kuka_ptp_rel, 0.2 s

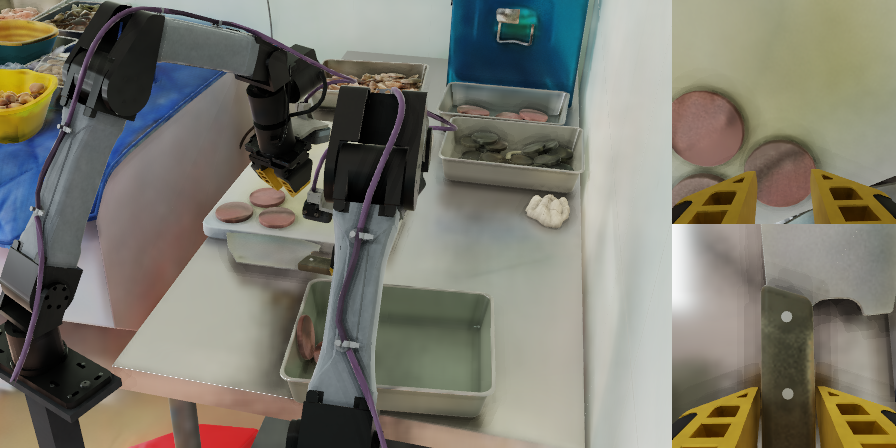R joints 23 133 103 -59 -29 -85, 381 22 30, -17 46 -87, 94 33 -1, 28. L joints -6 122 100 -55 -1 -2, 464 188 77, 23 0 -97, -6 -100 -2, 26. Camera -421 -526 687, 70 49 -52, 57 -82 0

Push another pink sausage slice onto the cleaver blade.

R: GRIP(0.0)
L: PTP_REL {A1 0.18, A2 2.17, A3 2.00, A4 0.08, A5 0.71, A6 1.80}
L: GRIP(24.6)
